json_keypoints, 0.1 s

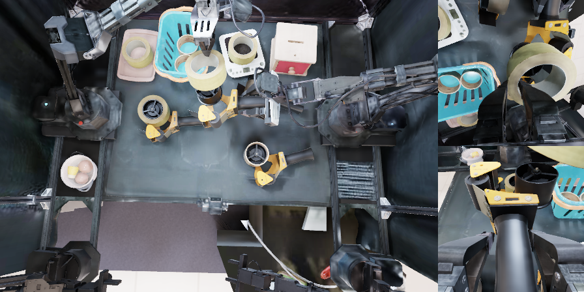R -15 -74 219, 0 83 -56, 100 -2 -3, 43. L 108 38 305, -32 -12 -94, -95 3 32, 16. Camera -280 -4 959, 18 0 -98, 3 -100 0
{"right": {"points": [-15.5, -173.3, 286.5, -46.6, -73.4, 219.9, 16.6, -74.9, 218.1]}, "left": {"points": [146.3, 51.5, 418.1, 91.1, 38.2, 310.9, 125.5, 37.0, 299.5]}}

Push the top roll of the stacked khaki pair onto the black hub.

{"right": {"points": [-15.6, -173.2, 286.7, -41.6, -73.3, 219.9, 11.6, -74.7, 218.4]}, "left": {"points": [145.0, 51.6, 417.3, 97.7, 37.9, 307.5, 116.6, 37.2, 301.2]}}
